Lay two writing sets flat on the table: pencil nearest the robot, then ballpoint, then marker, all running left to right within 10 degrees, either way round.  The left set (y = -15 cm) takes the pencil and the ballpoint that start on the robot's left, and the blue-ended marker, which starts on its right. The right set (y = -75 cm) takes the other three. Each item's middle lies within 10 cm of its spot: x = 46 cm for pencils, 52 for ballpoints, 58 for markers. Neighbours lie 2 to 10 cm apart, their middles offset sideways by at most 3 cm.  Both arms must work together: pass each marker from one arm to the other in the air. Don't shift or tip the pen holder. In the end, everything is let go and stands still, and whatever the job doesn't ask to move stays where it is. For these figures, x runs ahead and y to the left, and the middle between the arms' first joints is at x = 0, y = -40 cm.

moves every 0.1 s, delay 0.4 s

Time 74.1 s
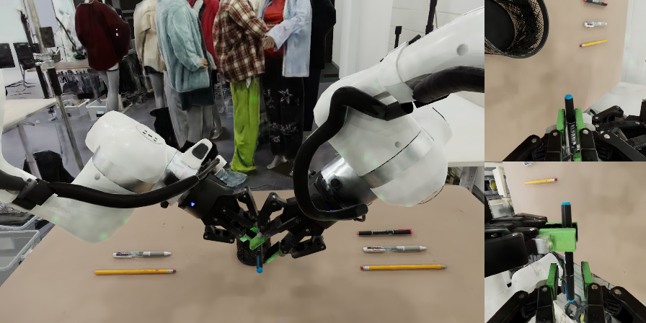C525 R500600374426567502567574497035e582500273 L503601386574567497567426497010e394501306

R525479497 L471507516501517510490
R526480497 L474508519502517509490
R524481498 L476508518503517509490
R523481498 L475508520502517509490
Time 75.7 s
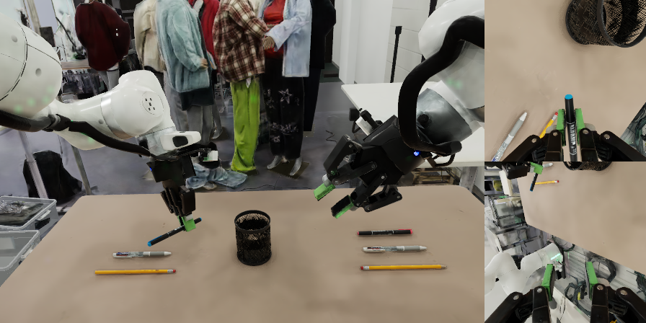C525 R528576373426567502567574497036e586505255 L460614413522593471556464426010e408511325

R506495499 L476513522509517503490
R505496499 L478515521509517503490
R503497499 L480518518509516502490
L483519516509516501490
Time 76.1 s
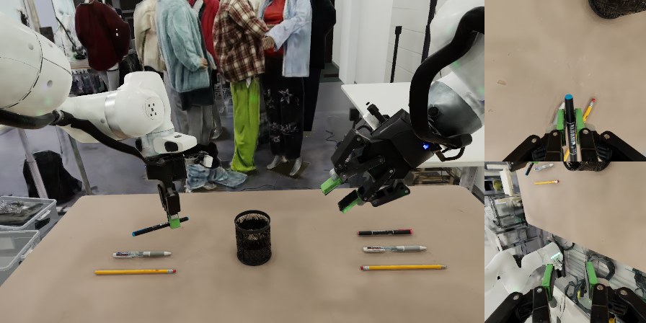C525 R531573373426567502567574497036e587505254 L449618424507598480535478409010e410513329

L489519510509516500490
L493518506509516500490
L498515502505509500490
L499513500502503500490
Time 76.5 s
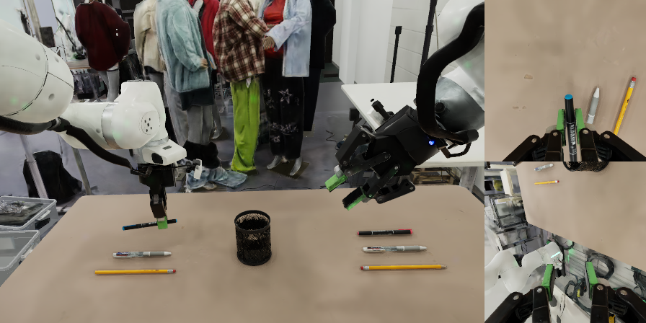C525 R532572373426567502567574497036e587505253 L440625432501600492511492401010e410514330

L500510501
L501509501
L501506500
L501503501
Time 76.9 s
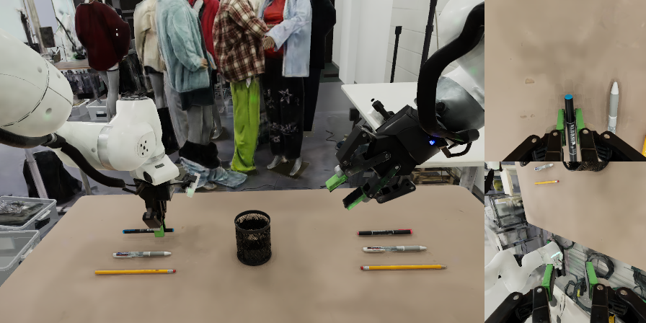C525 R532572373426567502567574497036e587505253 L438632434499600500496500400010e410514330

L501502500500500499514
L501501500500500500514
L500500500500500500514
L501499501500500500507
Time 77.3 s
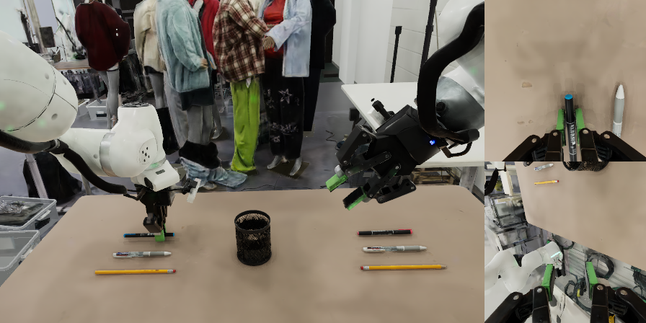C525 R532572373426567502567574497036e586505253 L438635434499600500496500400010e411515331

L501491500
L500484500
L499473499
L499471499
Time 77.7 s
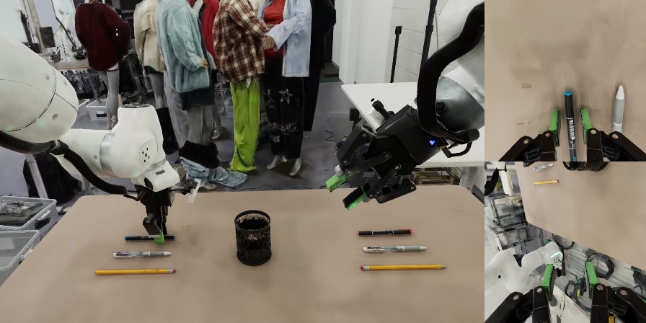C525 R532572373426567502567574497036e586505253 L438635434500600500496500400024e410514331

L500477499
L500483499
L500486499
L500485499
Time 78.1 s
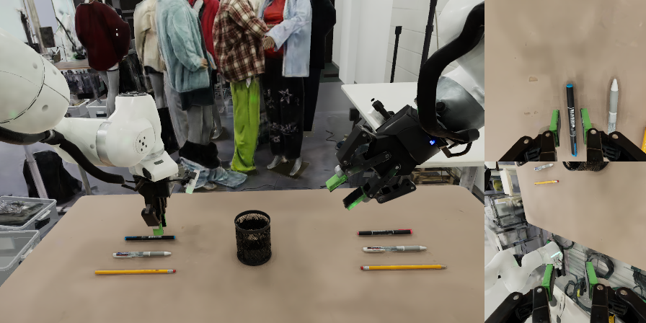C525 R532572373426567502567574497036e586505253 L438625434500600500496500400024e408513329

L499488498
L499492499
L500493499
L500492499
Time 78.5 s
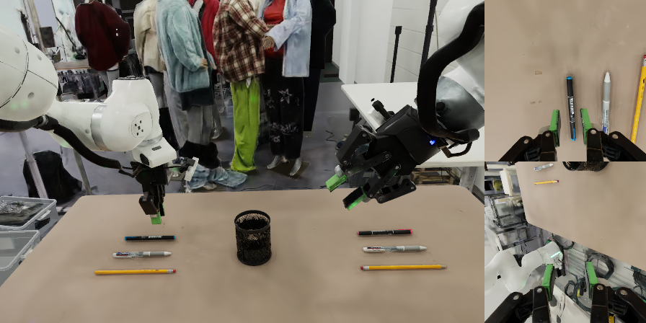C525 R532572373426567502567574497036e586505253 L438620434500600500496500400024e406511327

L500491499
L499492499
L500494499
L500497499
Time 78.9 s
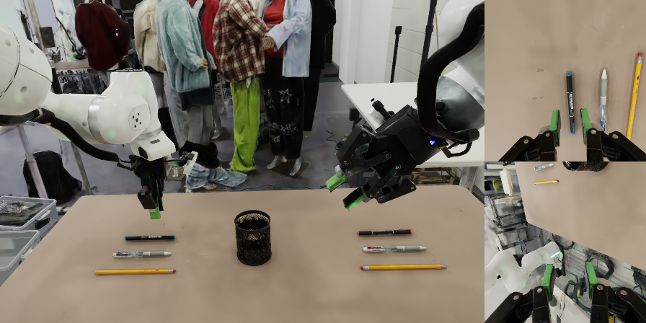C525 R532572373426567502567574497036e586505253 L438616434500600500496500400024e405510326

hold
hold
hold
hold
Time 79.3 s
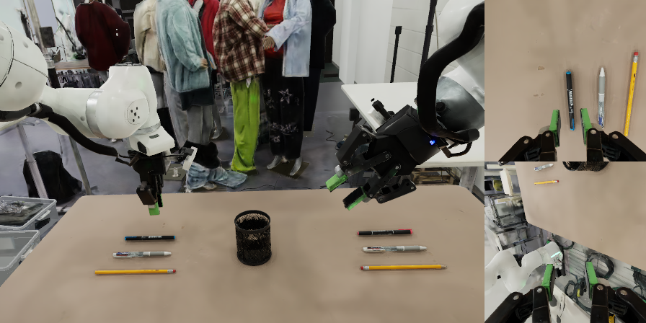C525 R532572373426567502567574497036e586505253 L438614434500600500496500400024e404510325

hold
hold
hold
hold
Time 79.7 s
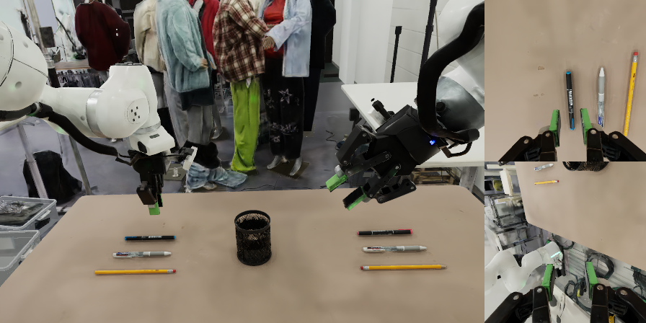C525 R532572373426567502567574497036e586505253 L438613434500600500496500400024e404510325

hold
hold
hold
hold
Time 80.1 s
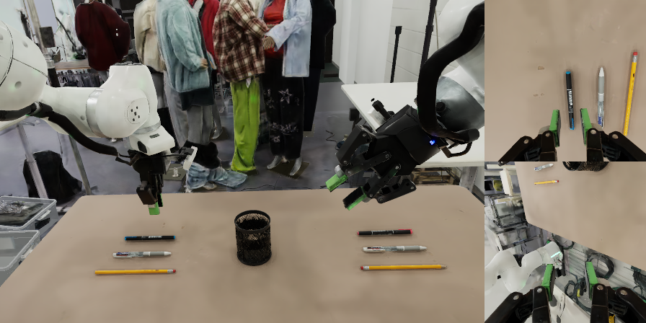C525 R532572373426567502567574497036e586505253 L438613434500600500496500400024e404510325

hold
hold
hold
hold
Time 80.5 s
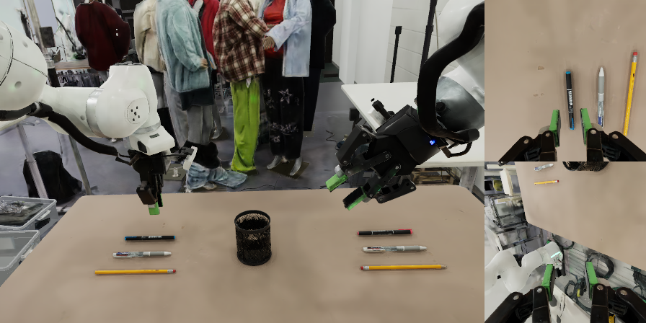C525 R532572373426567502567574497036e586505253 L438613434500600500496500400024e404510325

done
